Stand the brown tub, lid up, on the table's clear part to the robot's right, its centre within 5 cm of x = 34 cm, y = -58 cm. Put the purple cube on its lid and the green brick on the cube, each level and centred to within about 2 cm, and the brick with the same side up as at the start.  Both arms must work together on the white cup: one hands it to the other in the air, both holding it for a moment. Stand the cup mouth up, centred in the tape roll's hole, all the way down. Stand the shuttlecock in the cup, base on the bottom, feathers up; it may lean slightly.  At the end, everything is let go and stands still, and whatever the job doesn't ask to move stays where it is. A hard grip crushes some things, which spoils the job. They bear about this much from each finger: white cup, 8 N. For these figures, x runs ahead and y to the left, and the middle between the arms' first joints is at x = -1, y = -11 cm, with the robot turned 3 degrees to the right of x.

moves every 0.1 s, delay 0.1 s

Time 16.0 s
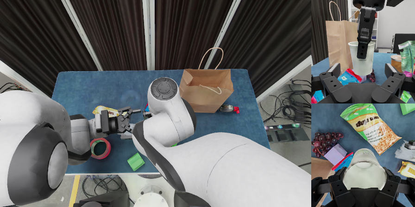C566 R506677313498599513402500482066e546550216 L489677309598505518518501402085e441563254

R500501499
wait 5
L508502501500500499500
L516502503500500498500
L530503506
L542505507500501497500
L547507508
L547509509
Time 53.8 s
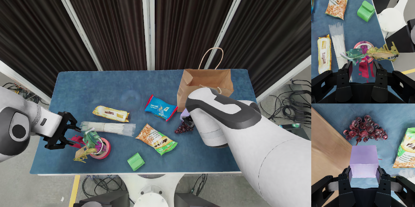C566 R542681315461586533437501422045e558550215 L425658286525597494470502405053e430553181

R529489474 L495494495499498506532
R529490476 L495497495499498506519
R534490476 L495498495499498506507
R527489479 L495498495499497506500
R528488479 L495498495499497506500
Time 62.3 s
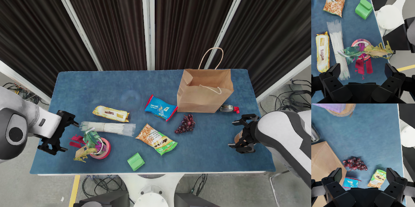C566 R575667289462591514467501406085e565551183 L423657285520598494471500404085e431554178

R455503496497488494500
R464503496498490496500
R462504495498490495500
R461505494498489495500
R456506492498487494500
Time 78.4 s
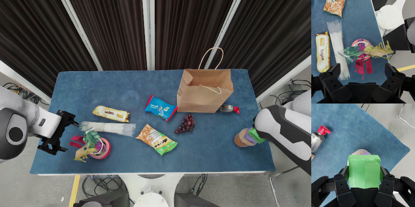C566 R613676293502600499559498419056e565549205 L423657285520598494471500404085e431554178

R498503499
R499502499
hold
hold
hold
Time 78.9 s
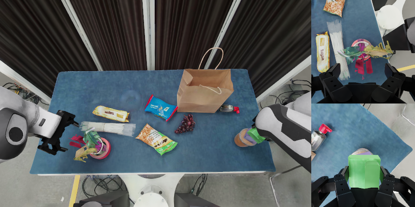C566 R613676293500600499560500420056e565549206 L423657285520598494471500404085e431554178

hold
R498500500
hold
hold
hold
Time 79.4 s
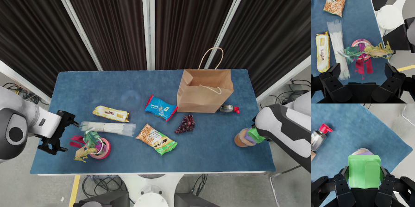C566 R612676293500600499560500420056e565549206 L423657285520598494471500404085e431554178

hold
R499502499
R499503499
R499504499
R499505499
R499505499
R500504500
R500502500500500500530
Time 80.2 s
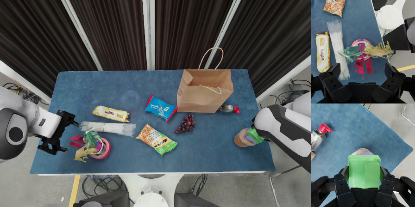C566 R612677293500600500560500420056e565549206 L423657285520598494471500404085e431554178

R500502500500500500530
R499501499500500500530
R499501499500500500521
R499501499500500500509
hold
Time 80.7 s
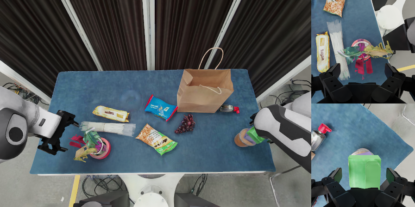C566 R612678293500600499560500420085e565549206 L423657285520598494471500404085e431554178

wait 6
R500489500
R500479500
R500457500
R500435500
R500427499
R502428497
R502449494
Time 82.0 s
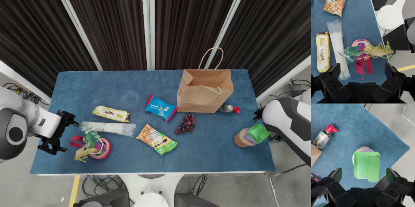C566 R612663295498600500560501420085e564549200 L423657285520598494471500404085e431554178

R502469492
R502485492499501498500
R503492492498501497500
R503493493498501497500
R502493493498501497500
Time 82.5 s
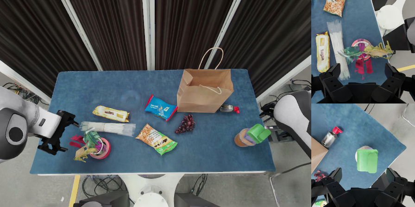C566 R612657294499600501560502420085e564549194 L423657285520598494471500404085e431554178

R501493494
R500493496
R500494497
R500496498
hold
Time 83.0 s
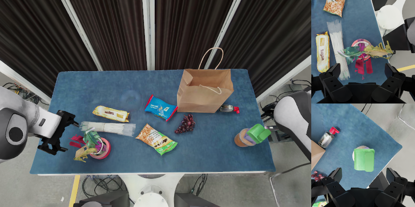C566 R612655293501600500560500420085e563549192 L423657285520598494471500404085e431554178

hold
R499502500
R499503500
R499503500
R499503500
R500503500
R500502501
hold
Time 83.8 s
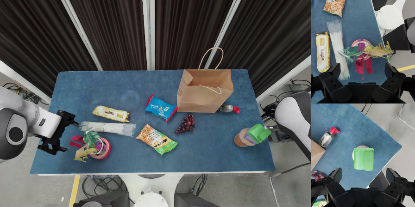C566 R612655292500600500560500420085e563549192 L423657285520598494471500404085e431554178

hold
hold
hold
hold
hold
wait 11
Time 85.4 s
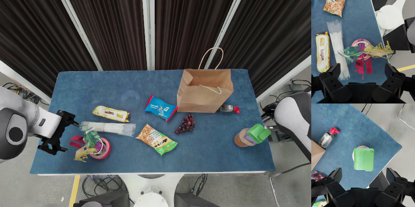C566 R612655293501600500560500420085e563549192 L423657285520598494471500404085e431554178

done
